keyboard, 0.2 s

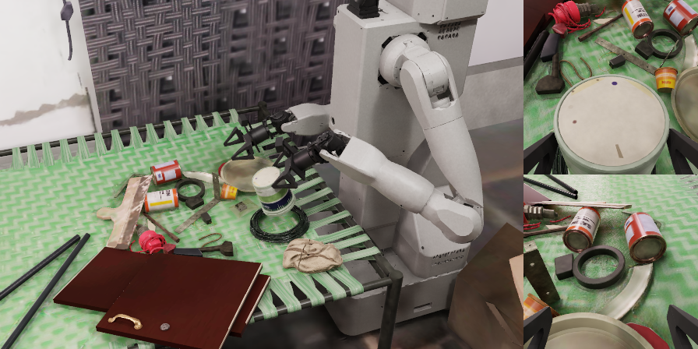R -111 1186 1886, -87 38 -31, -34 -2 94, 89. L 44 1091 1589, -77 63 14, 7 -13 99, 87. Camera 1314, 0 56 83, 100 0 0

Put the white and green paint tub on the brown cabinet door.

L> a8 s9 k1 x40
